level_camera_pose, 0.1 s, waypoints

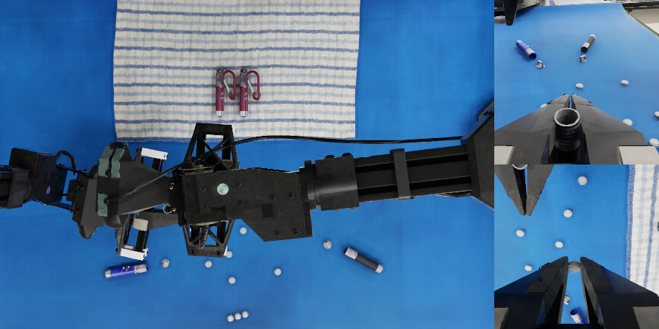R -34 729 -32, 1 100 1, 7 -1 100, 7. L -61 791 -72, 98 3 -20, -20 0 -98, 0. Camera 860, 1 100 0, 100 -1 0
R491682242501600501507499600007 L485698232598503480480500402000

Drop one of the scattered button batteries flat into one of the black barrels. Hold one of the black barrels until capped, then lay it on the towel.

R495684247502600501505499600003 L496697239599506488488500401000
